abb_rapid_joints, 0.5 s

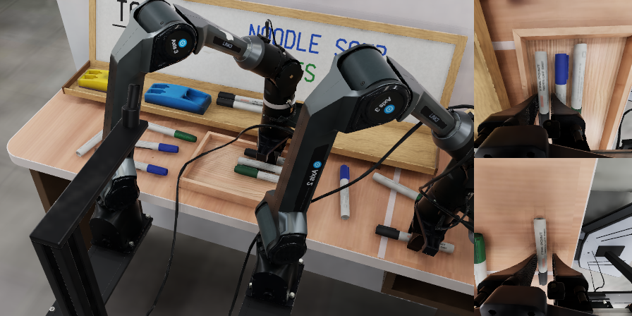R joints -62 104 -55 5 57 27, 155 -365 16, -2 18 -98, -100 -5 1, 29. L joints -42 108 -66 1 54 49, 257 -59 22, -2 2 -100, -100 0 2, 22. Camera -516 -281 765, 68 27 -68, 36 -93 0
T_ROB_R: MoveAbsJ [-62.5,103.8,-55.4,4.7,57.2,27.1], vmax, fine, tool0;
T_ROB_R: g_MoveTo 28.5;
T_ROB_L: MoveAbsJ [-42.3,107.7,-65.8,0.7,53.7,49.5], vmax, fine, tool0;
T_ROB_L: g_MoveTo 22.4;

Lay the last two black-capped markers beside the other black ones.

T_ROB_R: MoveAbsJ [-62.3,104.3,-54.7,5.5,56.2,27.2], vmax, fine, tool0;
T_ROB_R: g_MoveTo 0.0;
T_ROB_L: MoveAbsJ [-42.4,108.1,-65.9,0.7,53.3,49.0], vmax, fine, tool0;
T_ROB_L: g_MoveTo 0.0;
